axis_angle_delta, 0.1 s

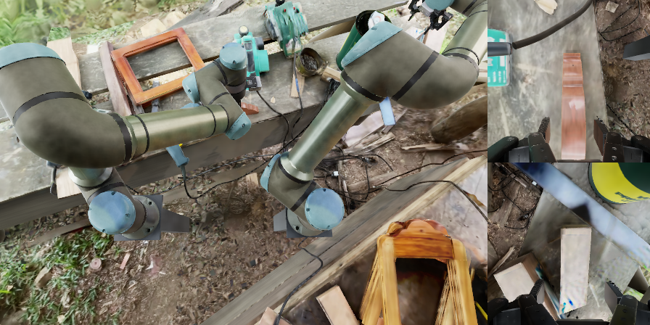R 675 -734 170, 9 -10 -99, 75 66 0, 71. L 402 -49 60, 0 0 -100, -99 -16 0, 53. Camera -73 -66 1007, 26 -1 -96, -2 -100 1

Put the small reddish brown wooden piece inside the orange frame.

right position: 0.0 0.0 0.0; rotation: 0.23 -0.90 0.38 0.1; gripper: 7.0
left position: 0.0 0.0 0.0; gripper: 1.3
